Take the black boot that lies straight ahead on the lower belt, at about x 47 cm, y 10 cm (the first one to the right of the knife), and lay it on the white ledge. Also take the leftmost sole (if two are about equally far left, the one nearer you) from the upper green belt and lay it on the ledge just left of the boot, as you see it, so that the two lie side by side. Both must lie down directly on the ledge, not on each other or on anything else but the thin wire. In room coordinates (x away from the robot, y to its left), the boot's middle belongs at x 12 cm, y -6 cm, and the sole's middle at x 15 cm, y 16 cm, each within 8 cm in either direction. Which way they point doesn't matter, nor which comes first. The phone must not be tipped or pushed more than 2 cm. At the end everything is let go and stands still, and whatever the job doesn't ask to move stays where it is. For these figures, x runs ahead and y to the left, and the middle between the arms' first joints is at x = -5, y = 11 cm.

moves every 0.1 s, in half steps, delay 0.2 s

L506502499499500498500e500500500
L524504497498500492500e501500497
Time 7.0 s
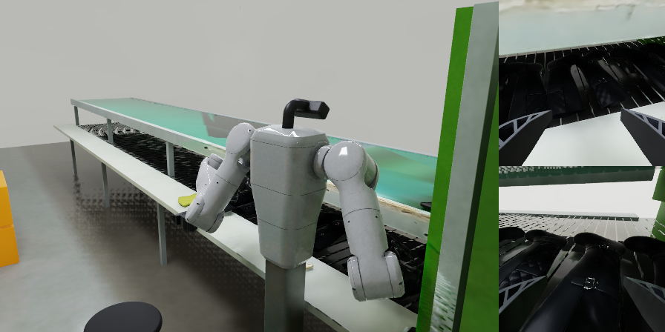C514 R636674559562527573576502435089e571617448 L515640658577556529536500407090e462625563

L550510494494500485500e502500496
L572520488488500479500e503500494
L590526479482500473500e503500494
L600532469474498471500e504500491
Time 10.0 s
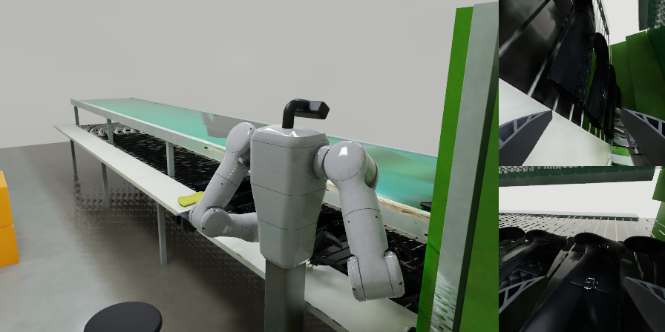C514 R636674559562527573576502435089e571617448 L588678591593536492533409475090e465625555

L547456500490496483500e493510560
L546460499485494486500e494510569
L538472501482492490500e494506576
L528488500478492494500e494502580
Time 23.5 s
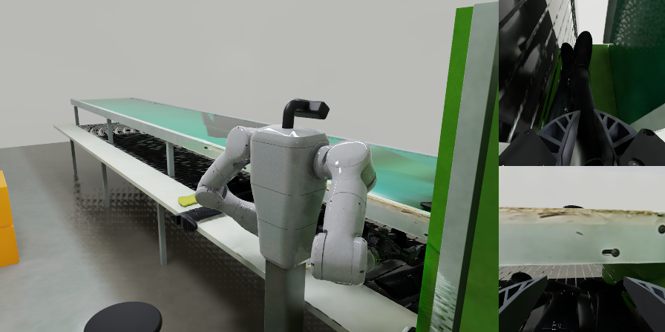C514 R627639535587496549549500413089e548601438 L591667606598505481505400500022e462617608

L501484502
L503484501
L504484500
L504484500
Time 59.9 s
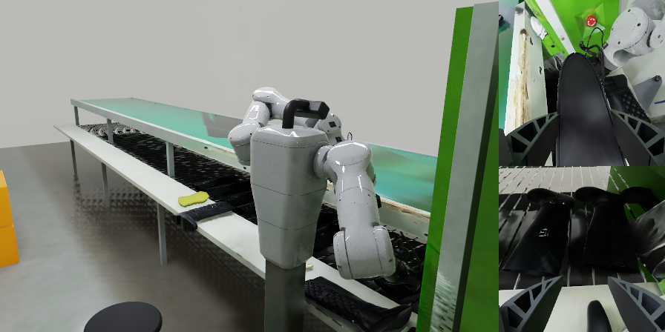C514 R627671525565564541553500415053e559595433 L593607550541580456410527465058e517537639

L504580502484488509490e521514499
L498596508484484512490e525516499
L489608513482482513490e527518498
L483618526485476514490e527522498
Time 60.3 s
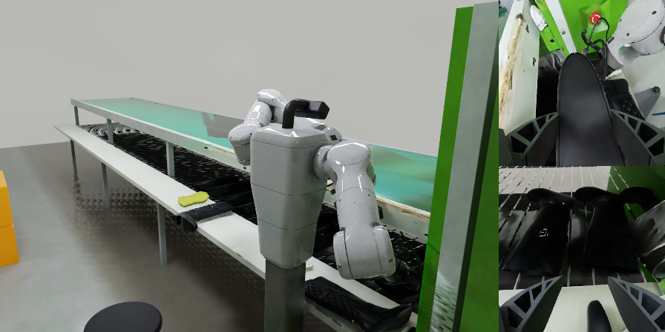C514 R627671525565564541553500415053e559595433 L595620550541576450412519457058e519539639

L472626540486472515490e528524497
L459626549489468516490e528522497
L450626564493464516490e526522496
L439618573496464514490e526524496
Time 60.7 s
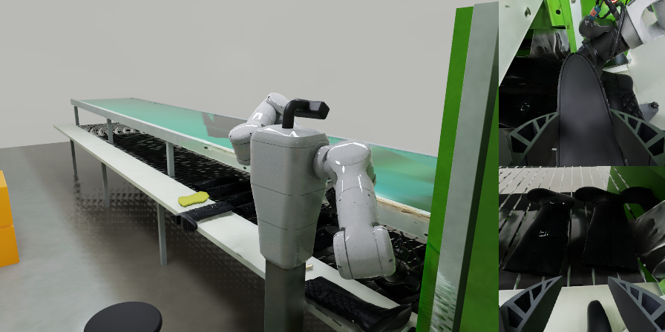C514 R627671525565564541553500415053e559595433 L592643556545573448421506439058e524543639

L431612585502466515490e523522496
L426598588504468514490e520520495
L426582588505468513490e519518496
L428566582507472512490e516516495
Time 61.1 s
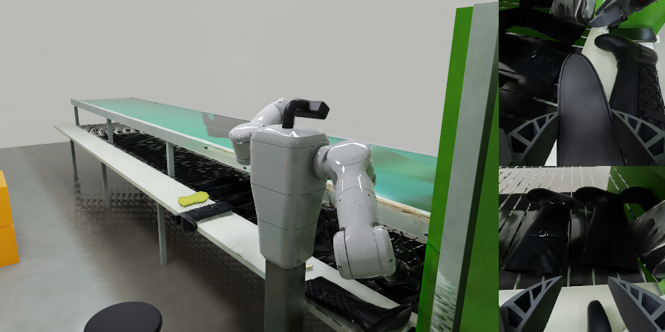C514 R627671525565564541553500415053e559595433 L581665573552575459440498420058e529548638

L438550572510478508490e514512496
L451536554509484507490e511510496
L469520530505492504490e508506498
L487508510e503502498
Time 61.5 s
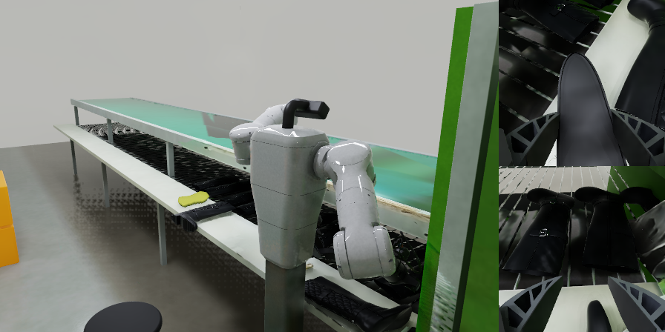C514 R627671525565564541553500415053e559595433 L569677589554580474456499410058e532550637

L497504502
hold
hold
hold
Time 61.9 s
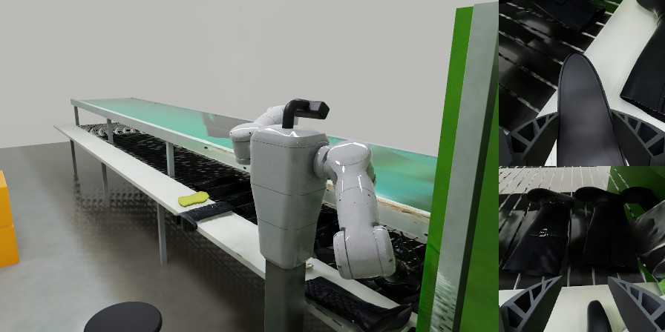C514 R627671525565564541553500415053e559595433 L566678592553581476459500409058e532552637

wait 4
L503506498500484500490
L508512493500468500490
L501508486496480500490
L500510484496478500490
L507512491498466501490
L500508484497480502490
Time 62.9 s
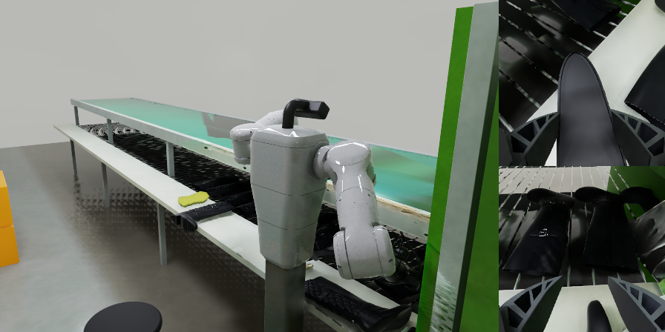C514 R627671525565564541553500415053e559595433 L567680592557581485474501403058e532557638

L501510486497480499490
L506512494500468500490
L500510488497478502490
L504510486496478500490
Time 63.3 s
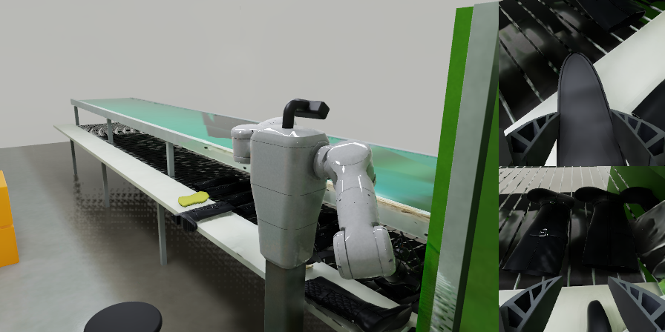C514 R627671525565564541553500415053e559595433 L569682591559581497493501400058e532564639

L505514492498468501490
L502510487498480501490
L503510485497480499490
L507512491500470500490
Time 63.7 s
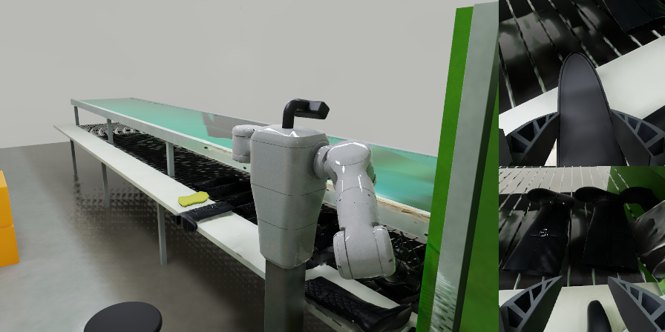C514 R627671525565564541553500415053e559595433 L569685590558581507512500401058e533573638

L502512487498480501490
L502510487497490499490
L502512496500488500490
L503514494498490501490
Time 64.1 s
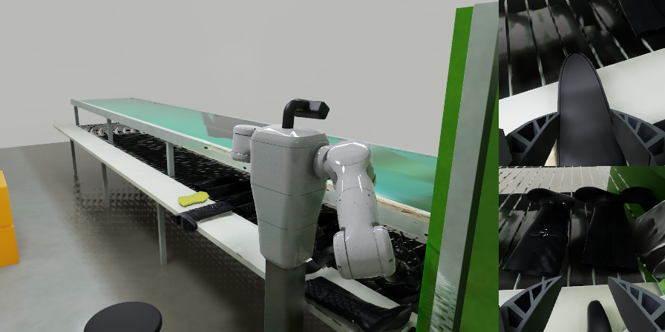C514 R627671525565564541553500415053e559595433 L570687588556581516527500404058e534580636

L502512492498492501490
L502508496500492500490
L501508497
L501508497
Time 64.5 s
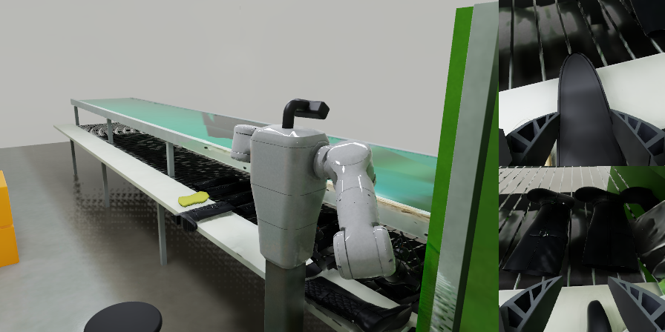C514 R627671525565564541553500415053e559595433 L571689588555581520534500406058e535584634

L501508497
L501508497
L501508497
L501508497e490510503
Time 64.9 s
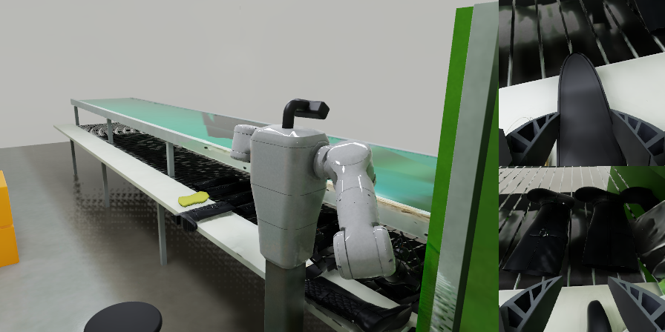C514 R627671525565564541553500415053e559595433 L571691588555581521536500407058e535586634

L501508497e488510503
L498508501
L500508500
L500508500
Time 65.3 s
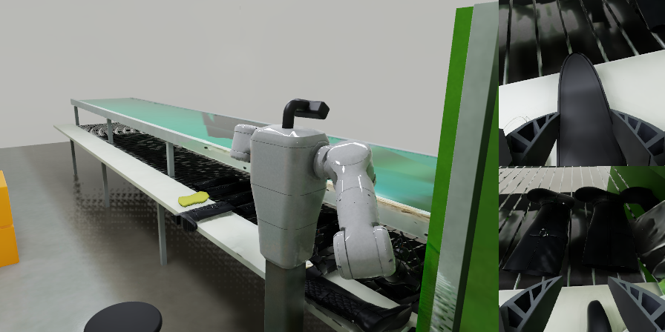C514 R627671525565564541553500415053e559595433 L571692587555581521535500406058e534587634

L500508500
L502506499
hold
hold
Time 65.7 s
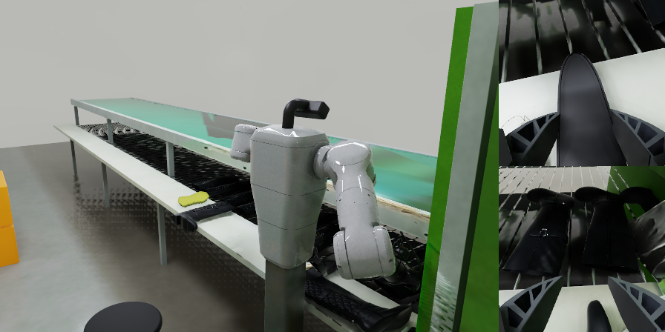C514 R627671525565564541553500415053e559595433 L571694588555581521536500407058e534588633

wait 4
L500502500
L500504500
L500504500500500500514
L499502498500500500512
L500500500500500500509
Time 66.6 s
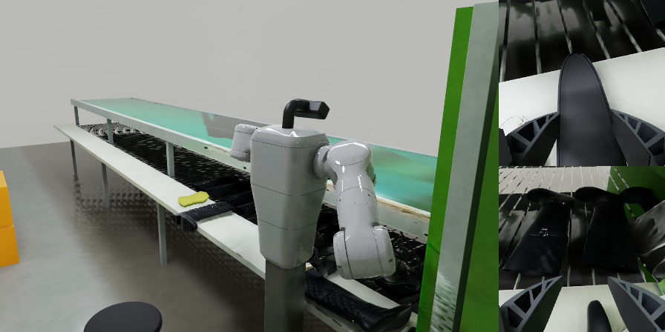C514 R627671525565564541553500415053e559595433 L571695588555581521536500407058e534589633

hold
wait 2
L500478504
L501456506
L503446512499504503500
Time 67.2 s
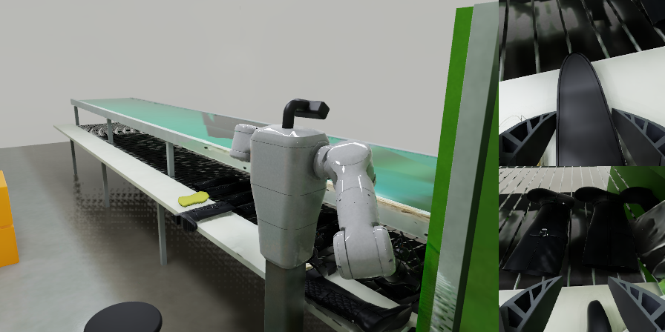C514 R627671525565564541553500415053e559595433 L571694587555581520535500406068e534588634

L504448514499508503500
L505450520499516503500
L502454522498524508500
L504454530501524509500
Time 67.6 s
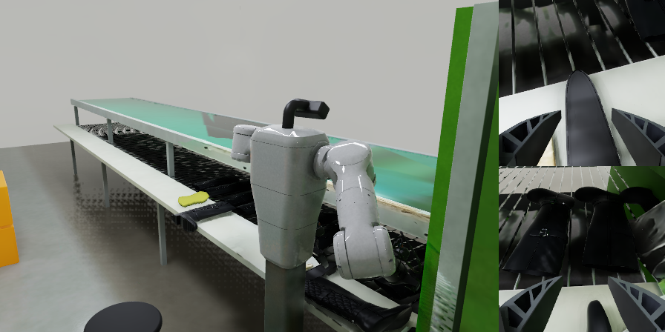C514 R627671525565564541553500415053e559595433 L571684588554583516530499405068e532578637

L508452533500524507500
L506470522499514503500
L507486517
hold
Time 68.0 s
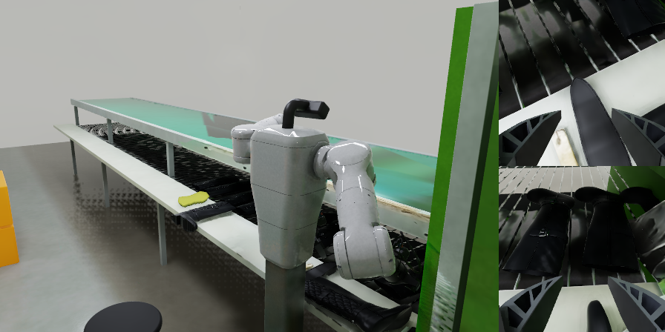C514 R627671525565564541553500415053e559595433 L571676592550586505512499401068e526563642

hold
hold
hold
hold
